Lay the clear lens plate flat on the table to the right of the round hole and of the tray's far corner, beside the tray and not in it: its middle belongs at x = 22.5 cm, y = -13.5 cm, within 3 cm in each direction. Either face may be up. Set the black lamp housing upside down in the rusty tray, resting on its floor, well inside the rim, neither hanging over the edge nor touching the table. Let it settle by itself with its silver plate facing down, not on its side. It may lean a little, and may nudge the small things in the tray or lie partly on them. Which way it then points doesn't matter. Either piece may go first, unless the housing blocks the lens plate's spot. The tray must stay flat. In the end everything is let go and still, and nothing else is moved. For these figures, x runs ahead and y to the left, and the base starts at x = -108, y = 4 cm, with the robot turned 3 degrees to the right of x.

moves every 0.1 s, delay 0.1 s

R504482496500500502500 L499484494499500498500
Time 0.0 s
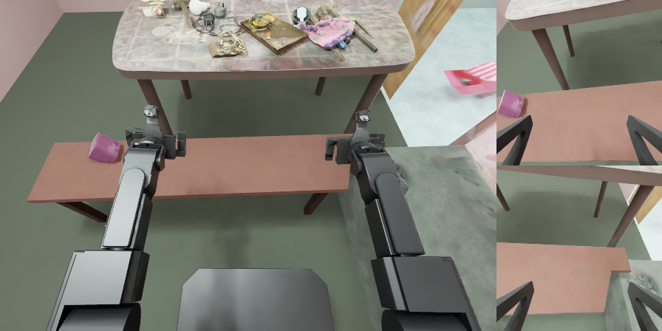C561 R567635348506555583599488500099e575610230 L434632351490552585599516502099e428609233

R508465491500500503500 L495467489498501496500
R511448490503501504500 L494451487501501495500
R516449487502501503500 L489448487502500496500
R516452486501501503500 L489450487502500496500
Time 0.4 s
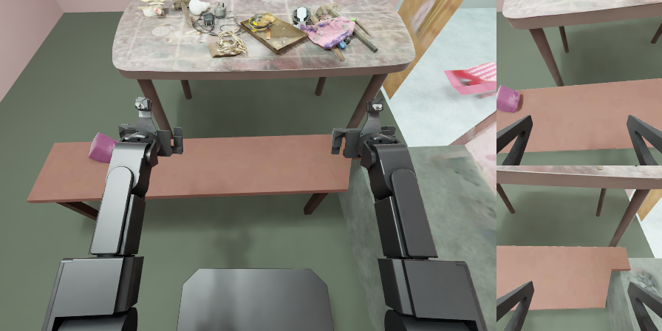C561 R569621344503558581600495500099e576609229 L434621346496557582600507500099e427609230

R515452487502501503500 L491452486501500496500
R515450488502500503500 L491452486501500496500
R514449488502500503500 L491451486501501496500
R511464494503501501500 L492467492
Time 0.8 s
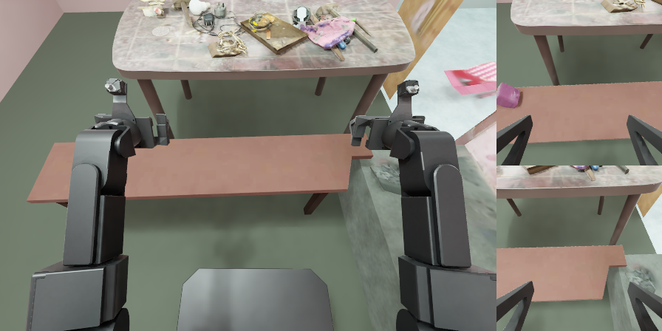C561 R574606339500561579600500500099e580608229 L433606339502560580600498499099e424608229

R505478500505501500500 L493481499503500502500
R501492501 L496494501
R501497499 L497497501
R501498499 L497497501
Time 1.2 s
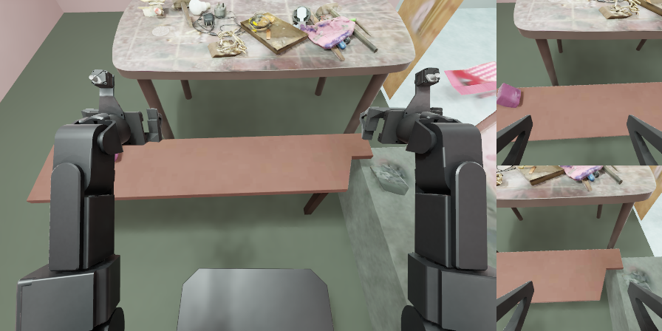C561 R574601339500558581600500499099e581608229 L432602339502559581600499499099e423608229

R501498499 L497497501
R501498499 L496497501
R501498499 L496497501
R502498499 L496497501
R501498500 L497497501
L497497501
L497497501
L498497501
L498497501
L498497501 B505500501
L498497501 B510500501
L498497501 B515500501
L498497501 B519500501
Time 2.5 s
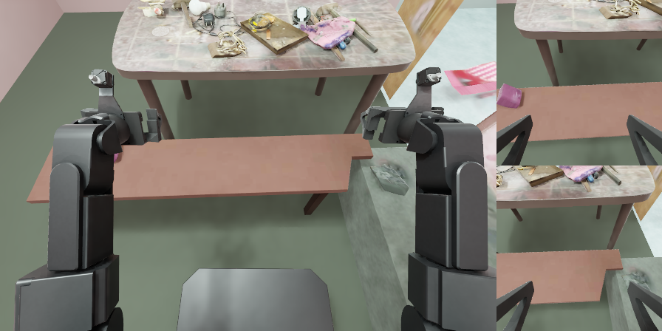C561 R575601340501558582600500499099e581608230 L432602339502559581600499499099e423608230

L498497502 B520500501
L499497501 B521500501
B521500500
B521500501
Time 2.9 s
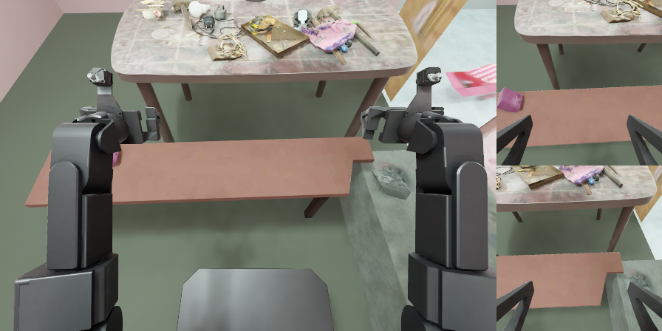C562 R580597340500558582600500499099e586604230 L436598339501558581600499499099e427604230

B521499501
B520499501
B520499501
B520499501
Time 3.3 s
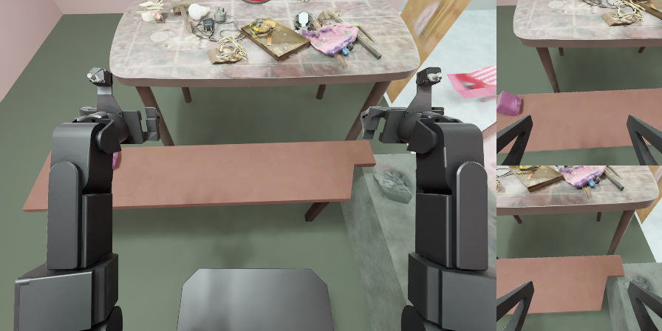C560 R580597340500558582600500499099e586604230 L436598340501558581600499499099e428604230

B521499501
B521499501
B521499501
B521499501
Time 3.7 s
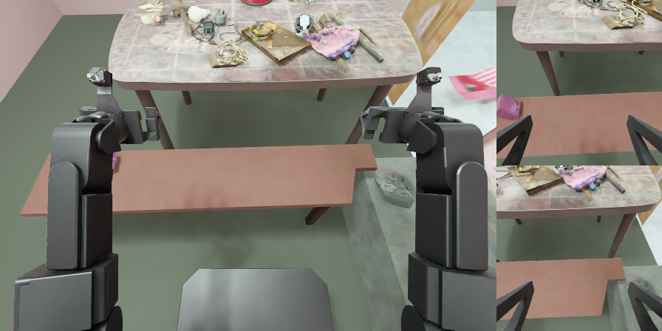C560 R582599343500558582600500499099e588605233 L438599343501558581600499499099e430605233

B521499501
B521499500
B521499501
B521499501
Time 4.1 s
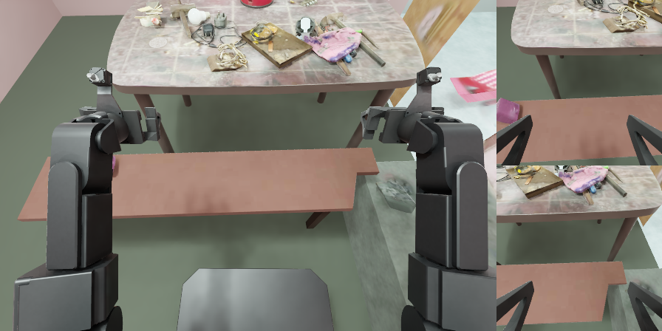C561 R577599337501558582600500499099e583606227 L434600338502558581600500498099e424606228

B521499501
B520499501
B520499501
B520499501
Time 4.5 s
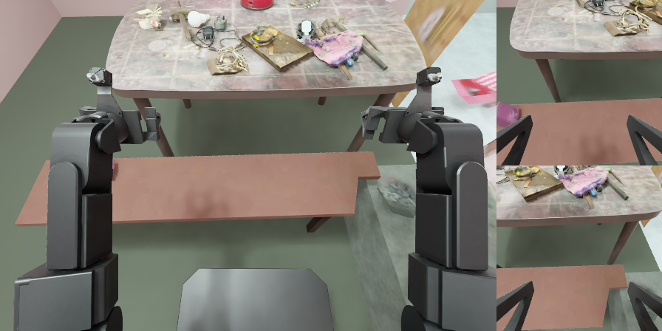C561 R577602340500558582600500500099e584609231 L433602339500558581600500500099e425609229

B521499501
B521499501
B521499500
B521499501
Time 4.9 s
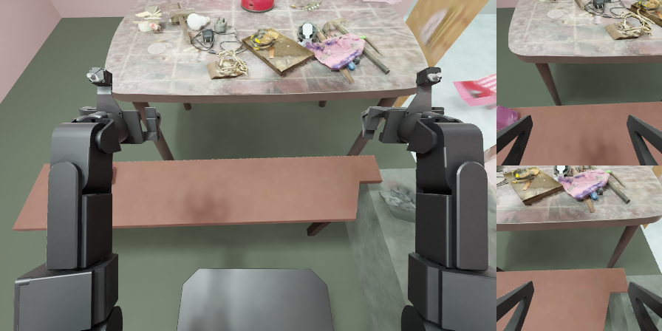C561 R580600340500558582600500499099e587607230 L436601340501558581600500499099e428607230

B521499501
B521499501
B521499501
B521499501
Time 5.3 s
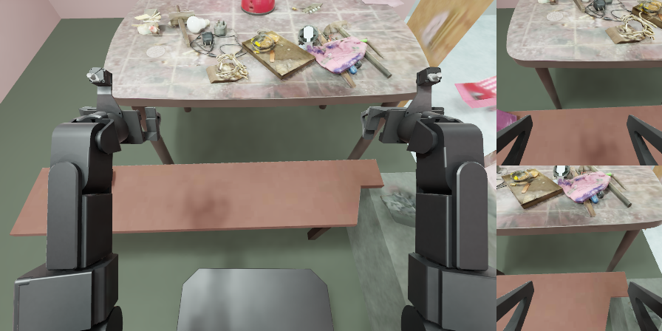C561 R581598340500558582600500500099e587605231 L437599340501558581600500499099e429605230

B521499501
B521499501
B520499501
B520499501
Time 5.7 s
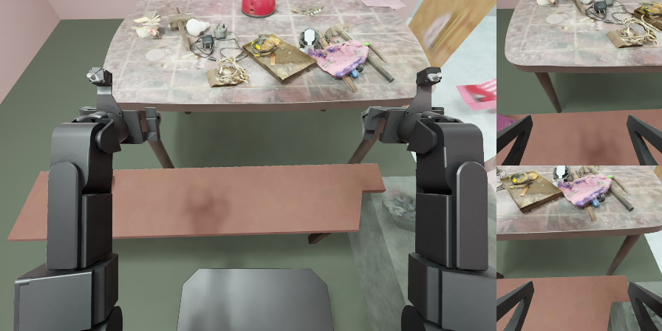C560 R579599340501558582600500499099e585606230 L436600340501558581600500499099e427606230

B520499501
B521499501
B521499500
B521499500
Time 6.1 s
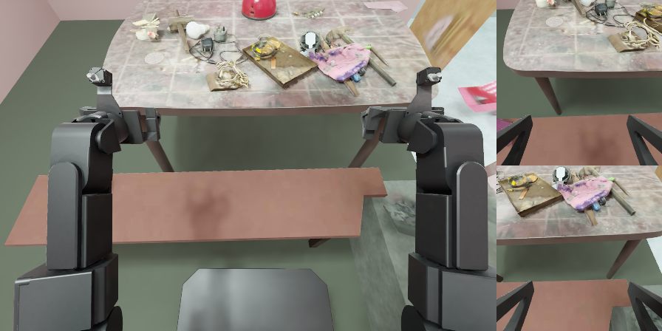C561 R580595342500558582600500499099e587602232 L437596342501558581600500499099e428602232

B521499501
B521499501
B521499501
B521499501
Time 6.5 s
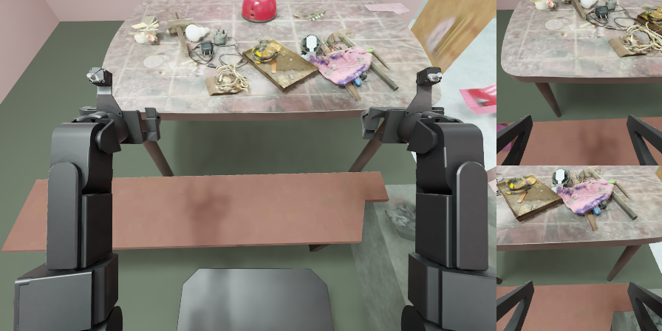C561 R580599338501558582600500499099e586606229 L437600339502558581600500498099e427606229

B521499501
B521499501
B520499501
B520499501
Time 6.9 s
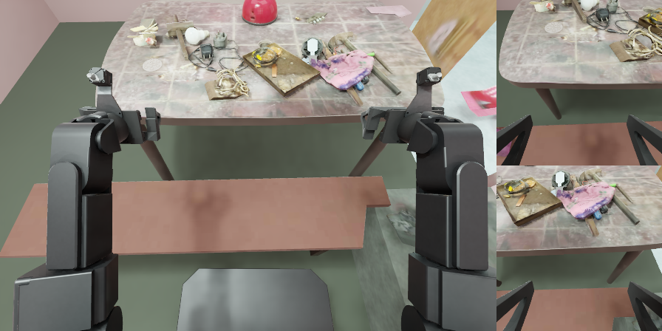C560 R579598341500558582600500500099e586605231 L435598340501558581600500499099e427605230

B520499501
B521499501
B521500501
B521500501
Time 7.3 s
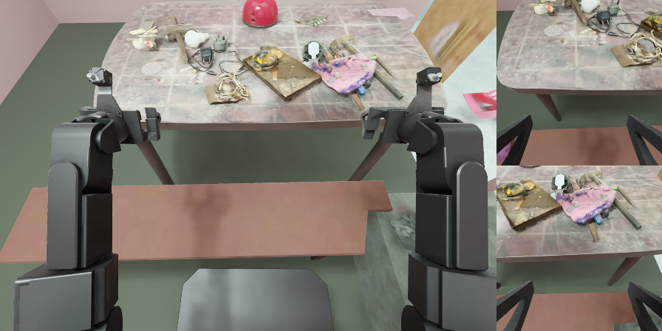C561 R580595343500558582600500500099e587602234 L437596343501558581600500499099e429602233

B521500501
B521500501
B521500501
B521500500
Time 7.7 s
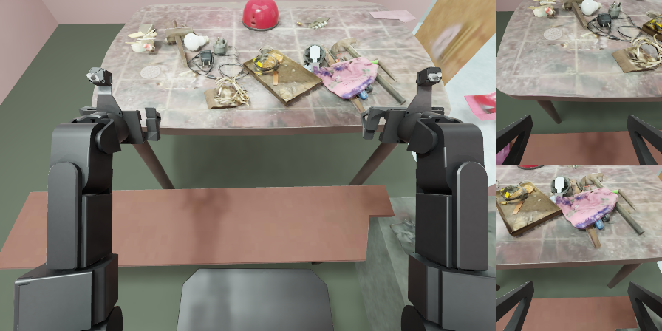C561 R579599340501558582600500499099e585606230 L435599341502558581600500498099e426605231

B521500501
B521500501
B521500501
B520500501
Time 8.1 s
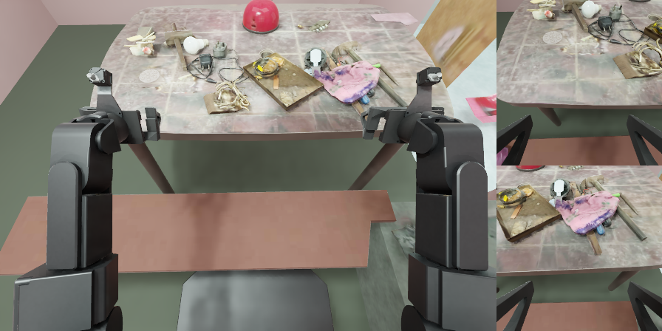C560 R578596342500558582600500499099e585603232 L435597342501558581600500499099e426603232

B520500501
B520500501
B521500501
B521500501
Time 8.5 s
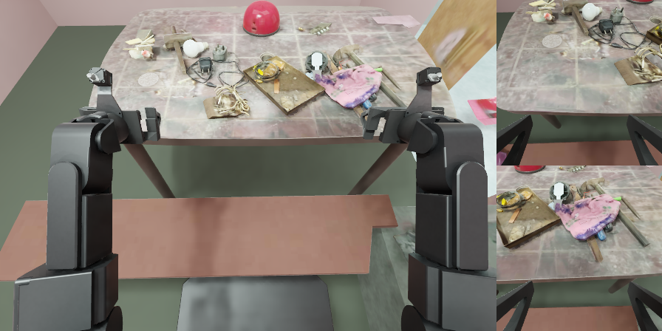C561 R579596339500558582600500500099e586603229 L436597338501558581600500499099e428603228

B521500501
B521500501
B521500500
B521500501
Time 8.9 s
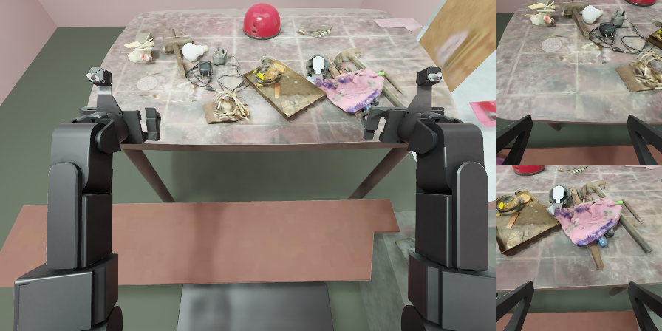C560 R580598338501558582600500499099e586605228 L436599339502558581600500498099e427605229

B521500501
B521500501
B521500501
B521500501
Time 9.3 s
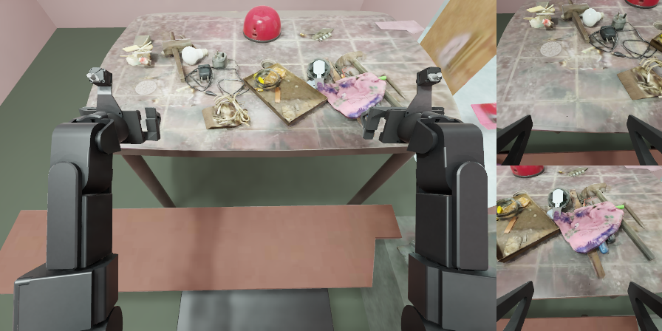C560 R578593340501558582600500499099e584600230 L434594340501558581600500499099e425600230

B520501501
B520501501
B520501501
B521501501
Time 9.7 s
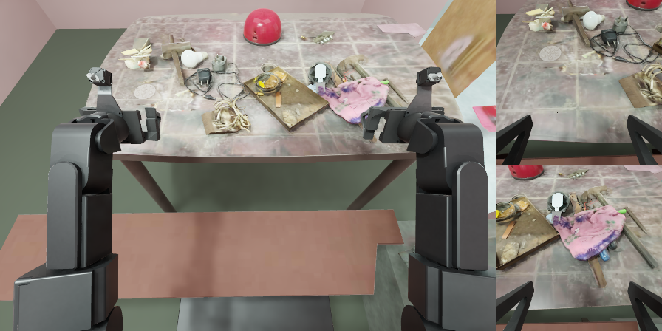C561 R576595336501558582600500498099e581602226 L432596337502558581600500498099e423602227

B521501501
B521501501
B521501501
B521501501
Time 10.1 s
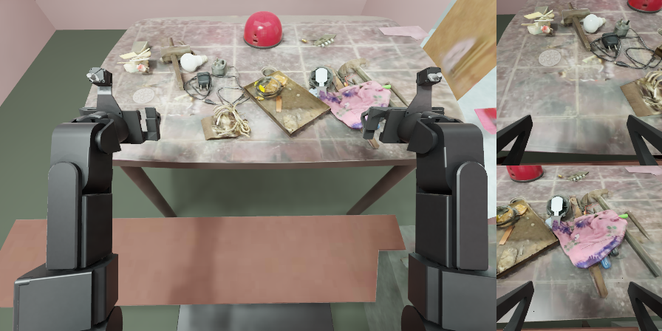C560 R580596343499558582600500501099e587603233 L436597341500558581600500500099e429603231

B521501500
B521501500
B521501501
B521501501
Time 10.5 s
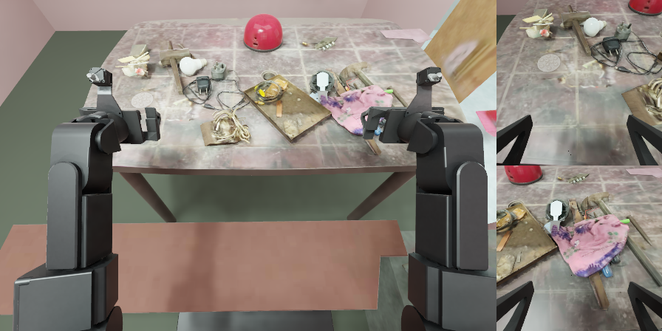C561 R578598339500558582600500500099e585605230 L434598338501558581600500499099e426605229

B521501501
B521502501
B521502501
B520502501
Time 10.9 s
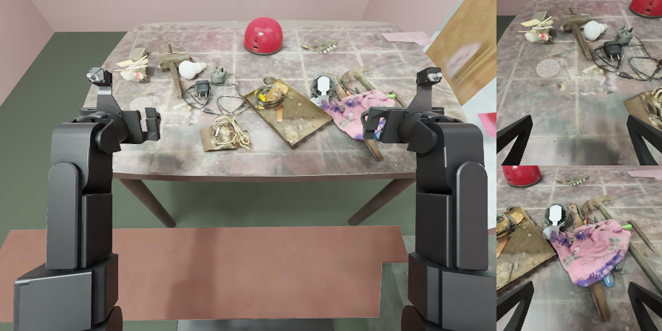C560 R581597341500558582600500500099e588604231 L437597339500558581600500500099e429604230

B520502501
B520501501
B521501501
B521501501
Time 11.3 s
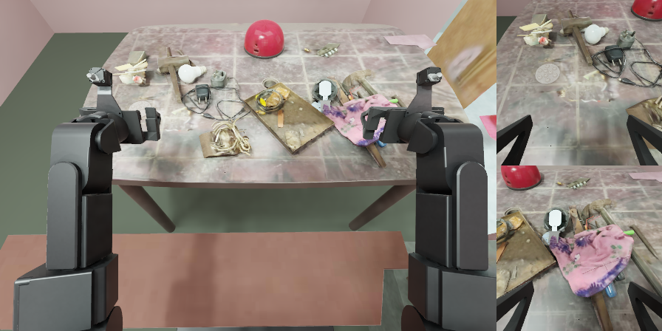C560 R577598342500558582600500500099e584605232 L434599341501558581600500499099e426605231

B521501501
B521501501
B521501501
B521502501
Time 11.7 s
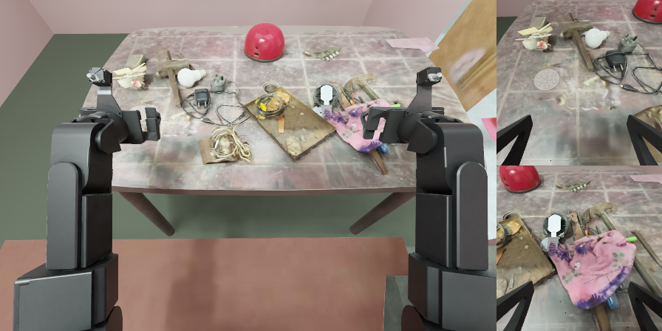C560 R576592340500558582600500499099e582599230 L432592340501558581600500499099e424598230

B521502501
B521502501
B521501501
B521501501
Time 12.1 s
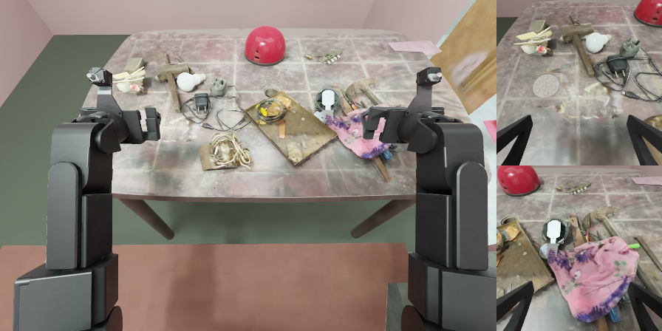C560 R582597343501558582600500499099e587604233 L438598344502558581600500498099e429604234

B516501500
B511501500
B506501501
hold
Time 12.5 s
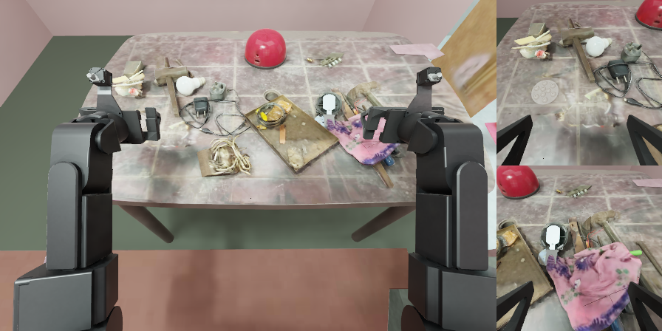C560 R576597341500558582600500500099e583604231 L432597340501558581600500500099e424604230

hold
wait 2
R492502512493499498500
R484505524486499495500
R484498526491498496500
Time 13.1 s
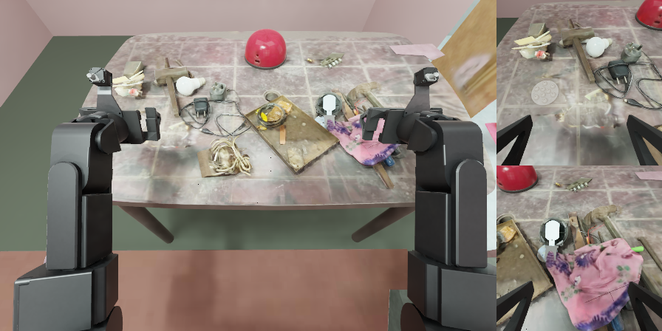C560 R575599343503566575600496500099e583603236 L432597340501558581600500500099e424604230

R481499527491497498500
R481512524484499496500
R482508523489499496500
R477500528491498498500
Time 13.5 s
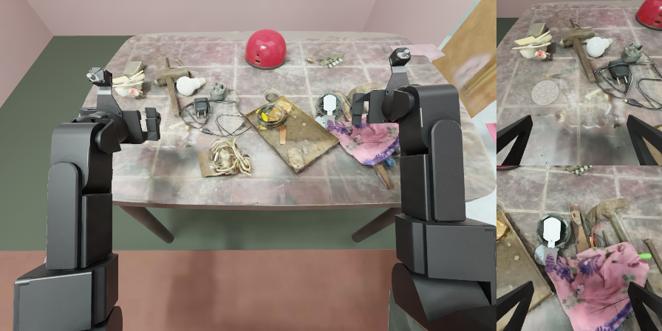C560 R570598353505575566600492502099e582600252 L432597340501558581600500500099e424604230

R478509525485498495500
R479507523489498497500
R478501526490498497500
R478509525485498495500e490479542
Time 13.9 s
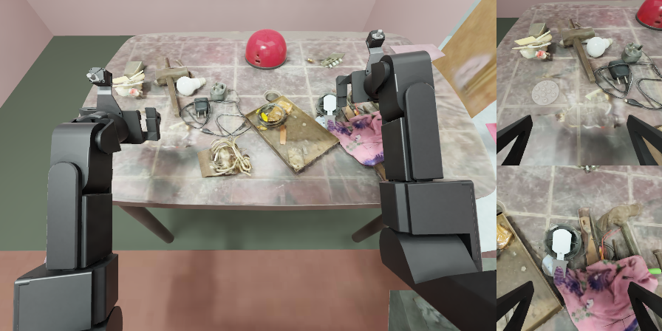C560 R566599360509584553599487504099e579594267 L432597340501558581600500500099e424604230

R479508522488498497500e492482534
R479505524489497497500
R481514522487498496500
R483513517490498497500
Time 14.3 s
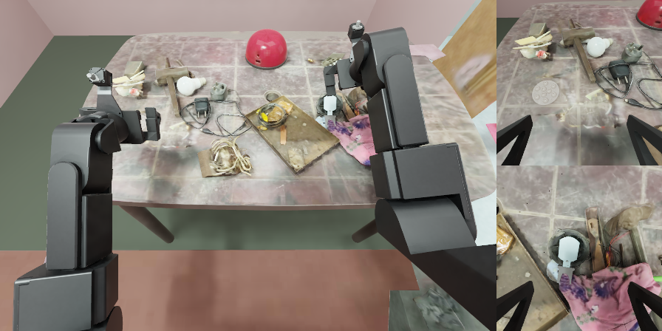C560 R560603369512591539598483508099e577588278 L432597340501558581600500500099e424603230

R486504512493499498500e502478521
R493511507495499497500e501486512
R500517506495499497500
R502515506497500498500
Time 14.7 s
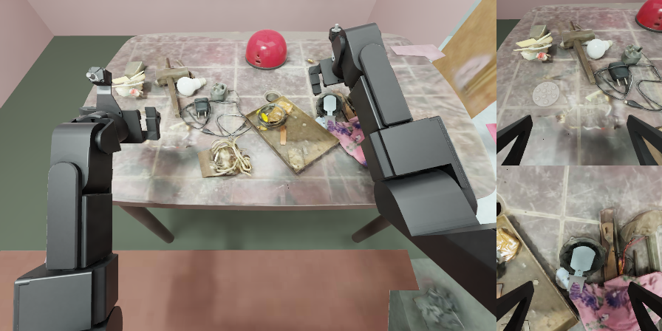C560 R556607373513594533598482511099e576583284 L432597340501557582600500500099e424603230

R500513505497500499500
R498510504
R496507504
R496506504498499499500
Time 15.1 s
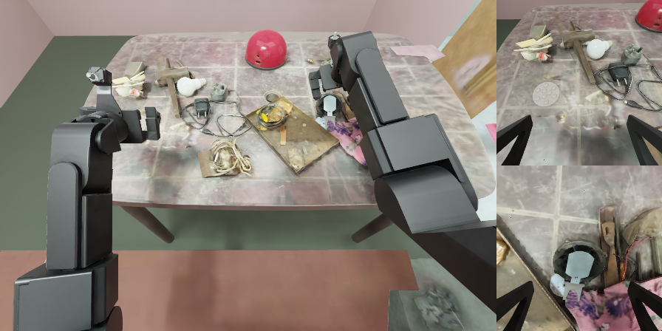C560 R558612374514594531598482510099e576582285 L432597340501557582600500500099e424603230

R496506504
R496505505
R495504503
R495503502
